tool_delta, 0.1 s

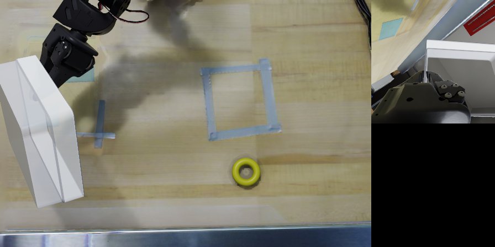R -190 600 146, -58 25 -78, 56 -57 -60, 2. Camera 702, -1 98 18, 100 1 0

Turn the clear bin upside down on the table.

R498490497502498465498
